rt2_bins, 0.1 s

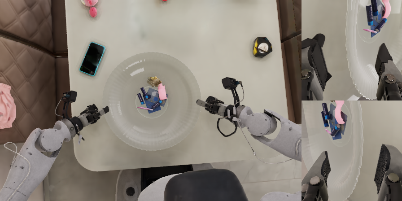R 353 -126 103, 41 70 -59, -2 -64 -77, 58. L 353 266 99, 39 -69 -61, 3 -65 76, 57. Camera 291 81 1322, 7 -1 -100, -8 -100 0

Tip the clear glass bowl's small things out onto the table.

0 131 133 124 128 128 128 163 131 123 124 128 128 127 162
